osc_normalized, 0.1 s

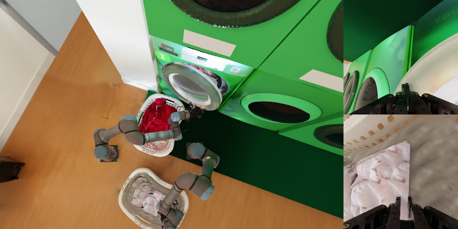R -527 -83 204, 28 29 -92, -63 -66 -40, 17. L 340 -492 447, 26 -89 -38, 93 34 -14, 0. Camera -100 -190 2087, 24 -1 -97, -3 -100 0

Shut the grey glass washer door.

[-0.004, -0.002, 0.046, 0.000, 0.000, 0.000, 0.05, 0.081, -0.046, -0.015, -0.034, 0.007, 0.053, 0.99]
